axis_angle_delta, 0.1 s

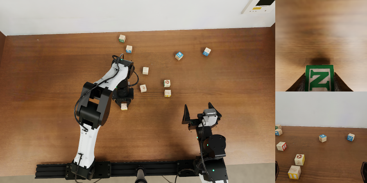R 244 -232 183, 99 5 -11, 5 -100 0, 100. L 298 87 23, -49 -1 -87, 1 -100 0, 30. Camera 57 22 929, 33 -1 -94, -3 -100 0

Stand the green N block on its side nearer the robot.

left position: -0.5 0.2 -0.2; rotation: 0.31 0.95 0.01 1.1; gripper: 0.0
